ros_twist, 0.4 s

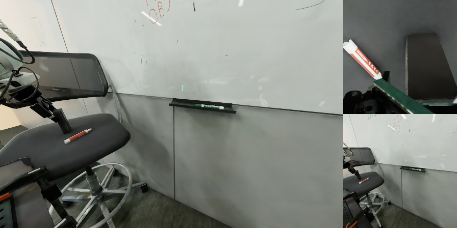R 321 418 94, 41 1 -91, 20 97 11, 89. Camera 249 -316 302, 75 55 -38, 59 -81 -2

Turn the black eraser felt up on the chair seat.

twist: {linear: {x: 0.001, y: -0.001, z: 0.001}, angular: {x: -0.13, y: -0.54, z: -0.06}}
gripper: {position: 0.089}
